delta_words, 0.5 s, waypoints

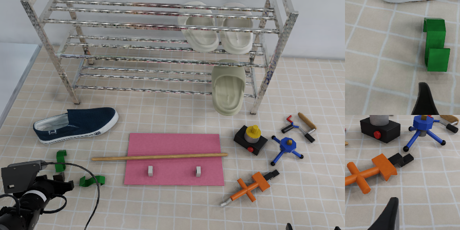R 324 649 133, 10 40 91, 99 -6 -8, 100. L -336 711 287, -9 70 71, 99 -1 14, 41. Camera 764, 0 81 58, 100 0 0

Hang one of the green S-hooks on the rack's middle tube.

L left 7 down 43 away 45 tipnear 1 close 1
